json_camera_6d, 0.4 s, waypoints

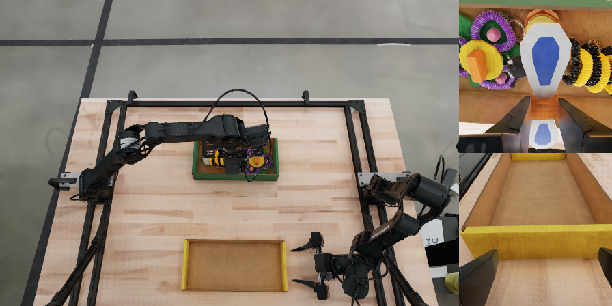R 201 344 949, -91 16 38, 1 -91 41, 80. L 16 -5 1034, 8 17 98, -100 3 7, 20. Camera 1047, -1 -41 -91
{"right": {"position": [0.201, 0.344, 0.949], "rotation": [-0.415, -0.380, -0.827, 0.011, -0.911, 0.413], "gripper": 0.080}, "left": {"position": [0.016, -0.005, 1.034], "rotation": [0.020, 0.985, -0.172, -0.997, 0.033, 0.071], "gripper": 0.020}}

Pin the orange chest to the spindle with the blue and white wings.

{"right": {"position": [0.202, 0.344, 0.949], "rotation": [-0.415, -0.379, -0.827, 0.009, -0.911, 0.413], "gripper": 0.080}, "left": {"position": [0.016, 0.000, 1.045], "rotation": [0.014, 0.985, -0.170, -0.997, 0.027, 0.075], "gripper": 0.000}}
